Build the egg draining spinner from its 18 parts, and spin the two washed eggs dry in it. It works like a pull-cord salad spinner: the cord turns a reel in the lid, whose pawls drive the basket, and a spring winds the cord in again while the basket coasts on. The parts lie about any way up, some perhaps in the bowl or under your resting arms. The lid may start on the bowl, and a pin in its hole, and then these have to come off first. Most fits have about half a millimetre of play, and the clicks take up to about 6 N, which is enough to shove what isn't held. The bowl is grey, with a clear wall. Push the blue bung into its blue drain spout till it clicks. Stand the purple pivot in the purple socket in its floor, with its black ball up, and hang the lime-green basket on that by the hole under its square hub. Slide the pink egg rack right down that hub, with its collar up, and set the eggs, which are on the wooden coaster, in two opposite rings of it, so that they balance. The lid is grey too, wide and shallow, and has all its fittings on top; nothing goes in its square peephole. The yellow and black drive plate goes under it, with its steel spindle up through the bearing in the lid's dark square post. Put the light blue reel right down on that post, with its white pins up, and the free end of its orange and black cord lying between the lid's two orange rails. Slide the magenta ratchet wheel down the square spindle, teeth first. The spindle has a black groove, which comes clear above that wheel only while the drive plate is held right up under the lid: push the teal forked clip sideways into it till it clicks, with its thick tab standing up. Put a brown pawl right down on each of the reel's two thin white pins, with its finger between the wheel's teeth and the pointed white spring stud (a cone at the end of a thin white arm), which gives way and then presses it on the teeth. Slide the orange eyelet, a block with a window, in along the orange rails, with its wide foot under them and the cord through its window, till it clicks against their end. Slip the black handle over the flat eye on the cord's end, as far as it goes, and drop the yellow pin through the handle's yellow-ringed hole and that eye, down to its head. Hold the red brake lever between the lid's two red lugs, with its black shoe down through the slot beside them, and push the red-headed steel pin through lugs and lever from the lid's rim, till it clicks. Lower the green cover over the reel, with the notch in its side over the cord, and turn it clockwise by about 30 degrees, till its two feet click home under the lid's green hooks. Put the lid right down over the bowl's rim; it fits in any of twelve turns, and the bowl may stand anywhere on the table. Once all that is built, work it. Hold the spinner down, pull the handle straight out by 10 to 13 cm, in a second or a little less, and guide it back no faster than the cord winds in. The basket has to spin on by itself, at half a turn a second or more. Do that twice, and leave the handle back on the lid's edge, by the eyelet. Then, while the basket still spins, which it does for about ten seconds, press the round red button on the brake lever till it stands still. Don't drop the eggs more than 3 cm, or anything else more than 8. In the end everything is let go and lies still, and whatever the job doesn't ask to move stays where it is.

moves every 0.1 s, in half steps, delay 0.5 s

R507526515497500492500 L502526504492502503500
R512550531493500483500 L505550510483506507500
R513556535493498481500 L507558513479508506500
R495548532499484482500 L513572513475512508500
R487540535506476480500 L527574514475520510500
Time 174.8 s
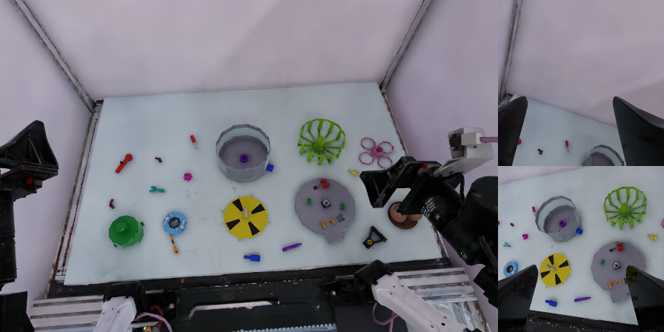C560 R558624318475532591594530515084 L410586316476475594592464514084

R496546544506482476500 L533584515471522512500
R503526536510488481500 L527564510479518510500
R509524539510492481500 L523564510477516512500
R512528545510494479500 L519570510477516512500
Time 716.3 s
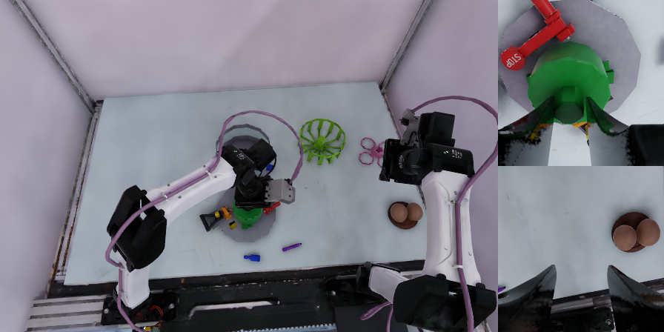C560 R588678344509587549599499483047 L497709337529596496485500401028

L493538532515522509490
L493538532515518509490
L494538530513516509490
L494538530513514509490
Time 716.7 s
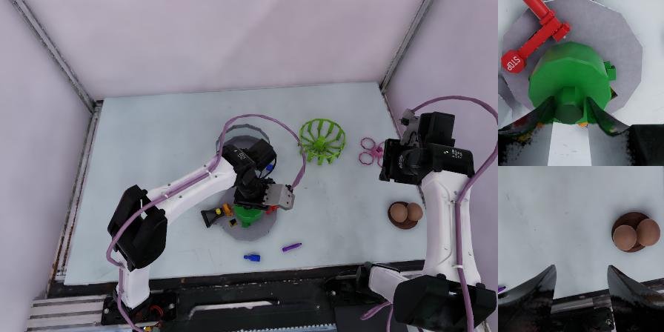C560 R588678344509587549599499483047 L497709338529596494469504405028

L494538530513514509490
L494538530513512509490
L494538530513512509490
L495536536515504507490
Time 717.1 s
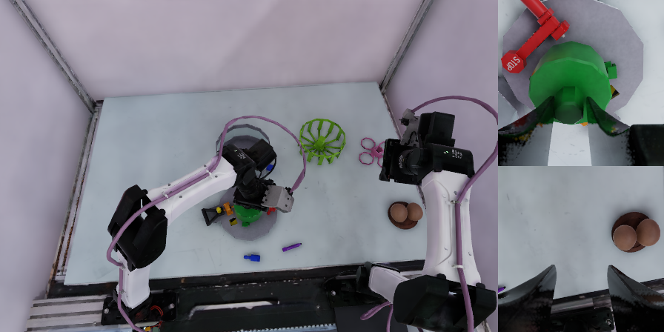C560 R588678344509587549599499483047 L497709338529596494464505407028

L499534540517494507490
L500534546518486505490
L502532550520478504490
L506530553522470502490
L512528555522466502490
L512528551522472502490
L512528549522480502490
L510528549522486502490
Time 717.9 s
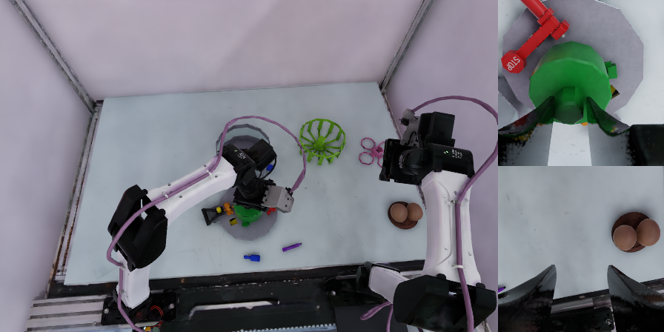C560 R588678344509587549599499483047 L497709338529596494464505407028

L508528549522490502490
L508528549522492502490
L510528549522492502490
L510528549522492502490
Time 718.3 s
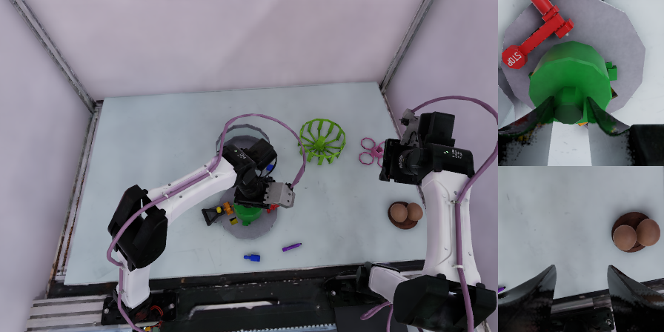C560 R588678344509587549599499483047 L497709339528596498474505403029

L510528549522494502490
L512526551524504500490
L516526551526514500490
L518526552528526500490
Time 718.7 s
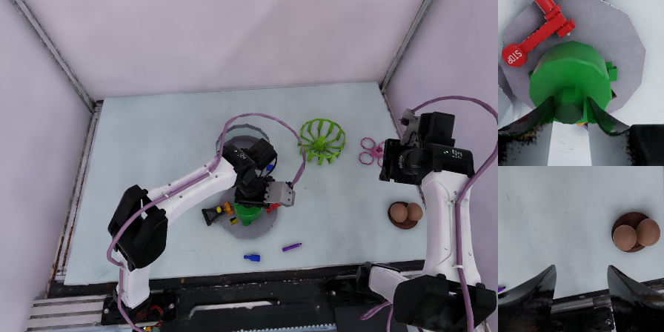C560 R588678344509587549599499483047 L497709339528596498477505403029

L522526552530536498490
L518526554530542500490
L516526553530546500490
L514526551528548500490
L514526547528550502490
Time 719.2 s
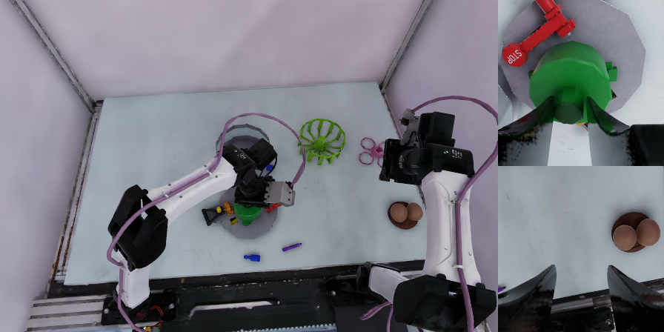C560 R588678344509587549599499483047 L497709339528596498476505403029

L510526545524538502490
L509526543522528502490
L507526541520520502490
L507526541520516502490
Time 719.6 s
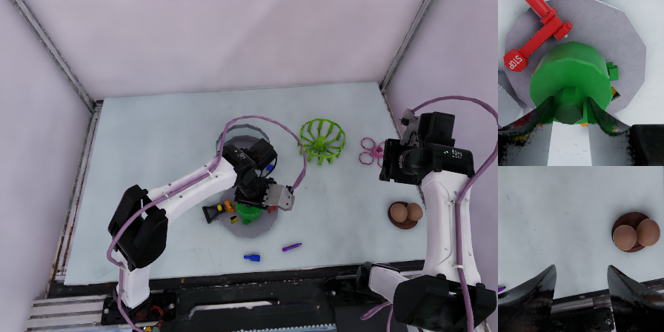C560 R588678344509587549599499483047 L498709340530595497463508407029

L507526539518514503490
L507526539518514503490
L505524539518512503490
L505526539518512503490
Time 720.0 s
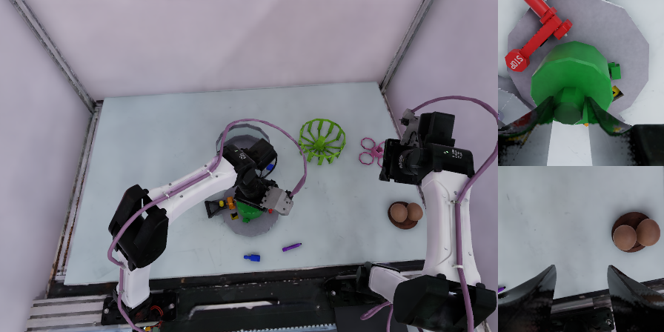C560 R588678344509587549599499483047 L499709341530595496452511413030

L505526539518512503490
L505526539518512503490
L506518527514508501490
L507510515508506501490
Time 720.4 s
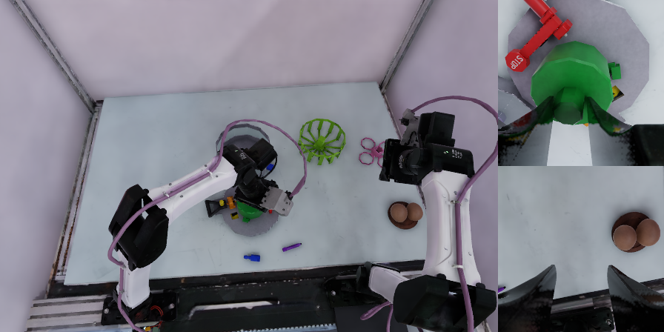C560 R588678344509587549599499483047 L499709341530595496451512414030

L505504506504504500490
L504498498500500500490
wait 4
L500500502502500500529
L500500504502500500529
L500498504502500500526
L500492504
L500492500
L500494500
L498494500
